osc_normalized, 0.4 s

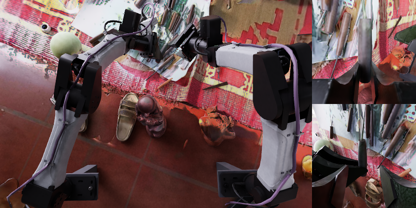R 520 -84 163, 55 45 -71, -37 -62 -69, 56. L 501 -17 121, 13 -76 -64, -32 -64 69, 17. Camera 177 12 835, 15 -1 -99, -2 -100 1

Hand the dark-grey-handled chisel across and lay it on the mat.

[-0.010, -0.001, -0.020, -0.003, 0.010, 0.007, -0.32, 0.002, -0.001, 0.002, 0.006, 0.002, 0.002, 1.00]
